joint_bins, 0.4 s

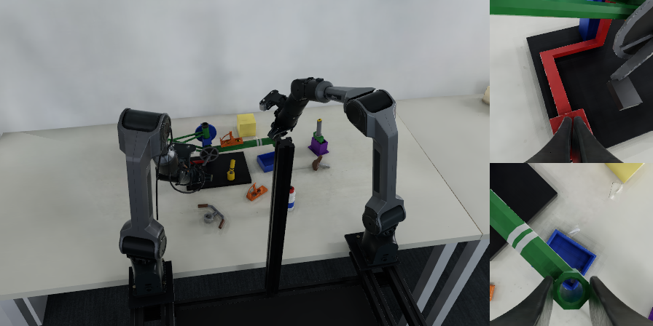R joints 21 107 -79 10 45 -30, 403 -114 136, 31 22 -93, 69 -72 6, 26. L joints -21 103 -29 0 -24 -1, 345 171 48, 65 -23 -72, -33 -95 0, 0. Camera -688 184 1000, 74 -13 -66, -16 -99 2

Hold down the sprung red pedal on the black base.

141 132 99 98 161 151 0 128 128 128 128 128 128 0
